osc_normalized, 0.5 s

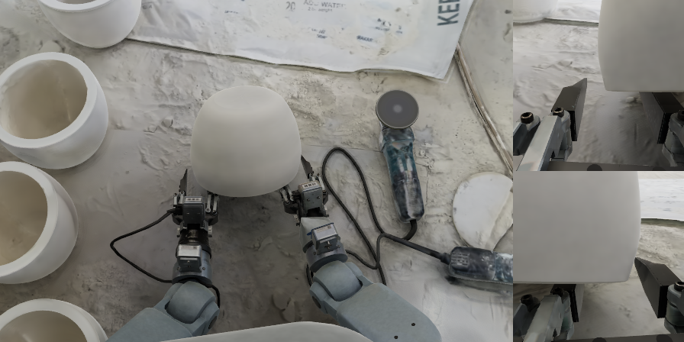R 499 -153 76, 96 12 -24, 13 -99 1, 44. L 499 44 73, 96 -12 -25, -13 -99 -2, 44. Camera 94 -23 1201, 33 -5 -94, -14 -99 0

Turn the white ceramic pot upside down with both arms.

[-0.270, 0.041, -0.045, -0.031, 0.214, 0.094, -0.33, -0.268, -0.043, -0.045, 0.029, 0.221, -0.092, -0.32]
